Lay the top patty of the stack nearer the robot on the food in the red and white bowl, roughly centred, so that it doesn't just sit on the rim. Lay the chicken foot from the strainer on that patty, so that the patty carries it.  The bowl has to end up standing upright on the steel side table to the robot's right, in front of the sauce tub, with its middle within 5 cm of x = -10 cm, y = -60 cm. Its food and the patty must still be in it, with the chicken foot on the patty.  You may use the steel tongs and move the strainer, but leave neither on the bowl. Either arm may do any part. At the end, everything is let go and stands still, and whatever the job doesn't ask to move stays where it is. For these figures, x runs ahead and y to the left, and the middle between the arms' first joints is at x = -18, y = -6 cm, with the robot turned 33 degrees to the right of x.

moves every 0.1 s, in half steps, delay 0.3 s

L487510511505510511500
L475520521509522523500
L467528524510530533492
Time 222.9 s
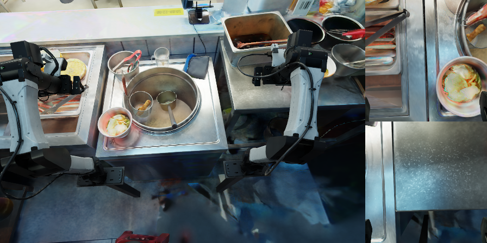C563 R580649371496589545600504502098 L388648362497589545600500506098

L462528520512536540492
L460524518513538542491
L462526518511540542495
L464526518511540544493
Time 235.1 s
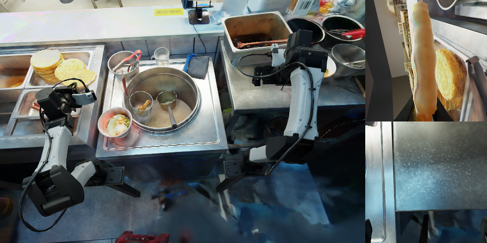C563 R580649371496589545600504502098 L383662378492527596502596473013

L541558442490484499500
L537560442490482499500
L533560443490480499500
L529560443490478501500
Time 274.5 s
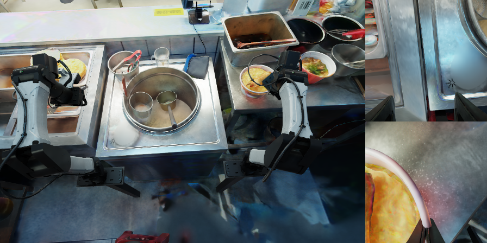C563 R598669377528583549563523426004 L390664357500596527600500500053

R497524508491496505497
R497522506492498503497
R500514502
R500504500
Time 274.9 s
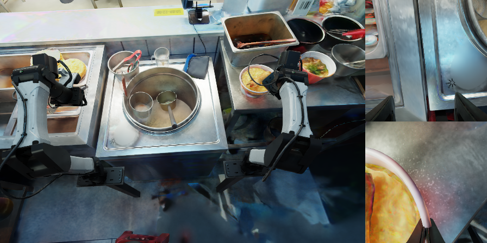C563 R598670378526583549564523426004 L390664357500596527600500500054

R500504500
hold
R500504500
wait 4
R500502500500500500527
R500502500500500500527
R500500498500500500518
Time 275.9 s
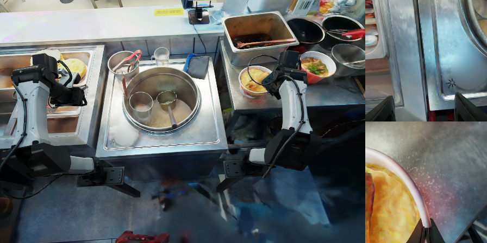C563 R598672379525585547564522426004 L390664357500596527600500500054

hold
hold
hold
R499474492
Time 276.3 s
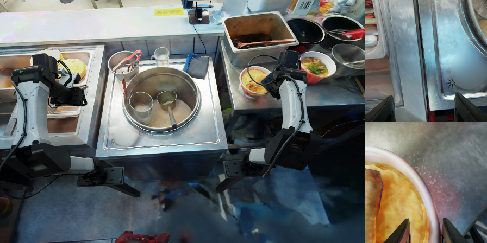C563 R597672379524585547564523427030 L390664357500596527600500500054

R496448485
R492410485509500495500
R490386485519500490500
R489376477526502487500
R485366470530502485500
R492402479524502487500
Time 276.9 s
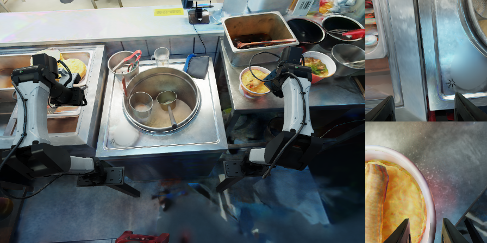C563 R597665376524586546564522426030 L390664357500596527600500500054

R497444488513502491500
R501480492505502494500
R500490496
R500490498
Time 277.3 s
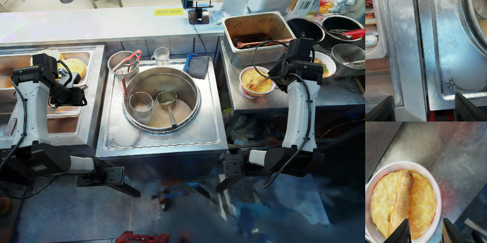C563 R595648373528578556565528430030 L390664357500596527600500500054

R498488498
R498490498
R500490498
R500490496
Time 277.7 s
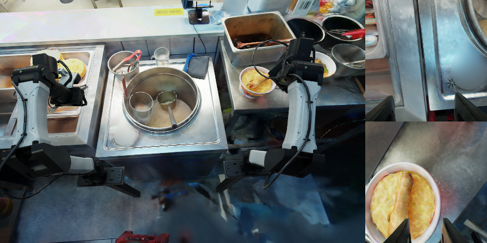C563 R595648373529577556565527429030 L390664357500596527600500500054

R500492498
R500494498
hold
hold
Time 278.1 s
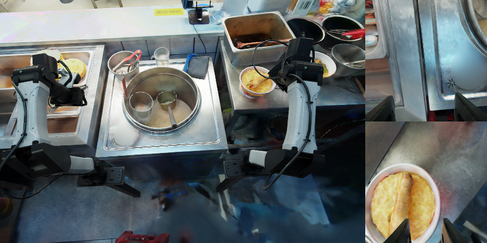C563 R595647373530577557565527429030 L390664357500596527600500500054

hold
hold
hold
hold
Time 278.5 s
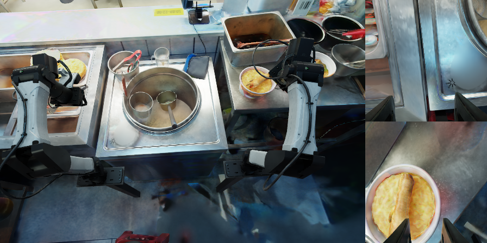C563 R595646372530576557565527429030 L390664357500596527600500500054

hold
hold
hold
hold
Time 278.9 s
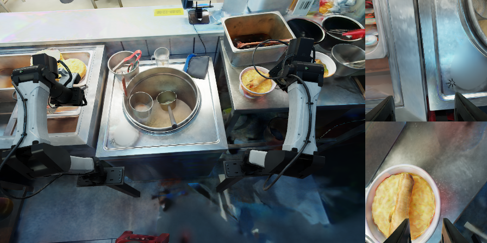C563 R595646372530576557565527429030 L390664357500596527600500500054

hold
hold
hold
hold
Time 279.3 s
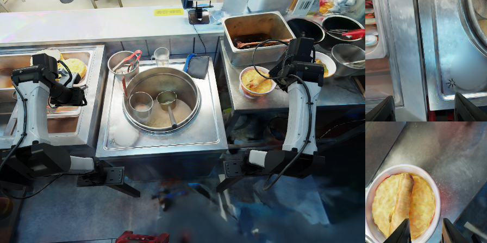C563 R595646372530576557565527429030 L390664357500596527600500500054

done
